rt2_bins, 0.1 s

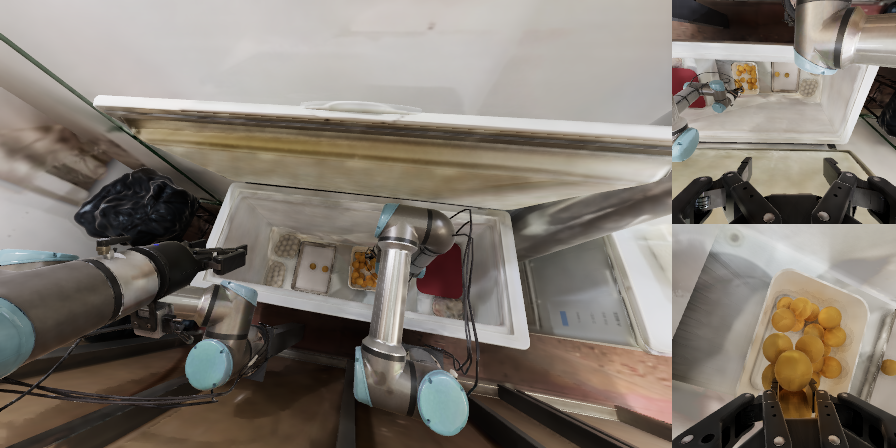R 471 -166 168, -6 16 -99, -29 94 17, 36. L 263 201 1045, 49 -2 -87, 4 100 0, 87. Camera 172 -72 1448, 36 11 -92, 11 -99 -8

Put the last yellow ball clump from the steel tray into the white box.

0 128 128 119 128 127 128 255 128 128 128 128 128 128 1
